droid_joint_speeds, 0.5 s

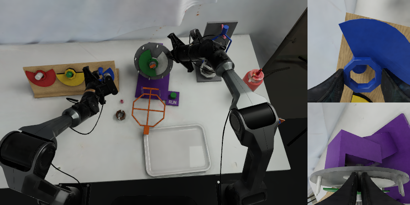R joints 17 121 -102 35 43 39, 521 -81 185, 48 52 -70, -48 -51 -71, 5. L joints -18 103 -47 -43 -24 104, 451 217 130, 86 3 -51, -49 -26 -83, 42. Camera -5 -8 871, 42 0 -91, -2 -100 -1

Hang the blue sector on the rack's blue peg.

[0.00, 0.00, 0.00, 0.00, 0.00, 0.00, 1.00, 0.03, 0.09, -0.09, -0.05, 0.01, 0.03, 0.70]
